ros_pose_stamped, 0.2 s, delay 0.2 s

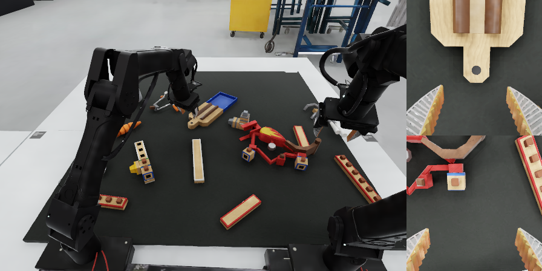R 242 -313 203, 24 -6 -97, -24 -97 0, 70. L 497 92 81, 22 -15 -96, -55 -83 0, 53. Camera -195 -3 566, 75 4 -66, 4 -100 -1
right_pose: {position: {x: 0.2422, y: -0.3128, z: 0.2029}, orientation: {x: 0.985, y: -0.117, z: 0.125, w: 0.016}}
right_gripper: {position: 0.0700}
left_pose: {position: {x: 0.4972, y: 0.0919, z: 0.0812}, orientation: {x: 0.949, y: -0.286, z: 0.129, w: 0.039}}
left_gripper: {position: 0.0530}

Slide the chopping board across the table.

right_pose: {position: {x: 0.2422, y: -0.3126, z: 0.2029}, orientation: {x: 0.985, y: -0.117, z: 0.125, w: 0.016}}
left_pose: {position: {x: 0.5031, y: 0.0865, z: 0.0449}, orientation: {x: 0.947, y: -0.288, z: 0.132, w: 0.042}}
left_gripper: {position: 0.0519}
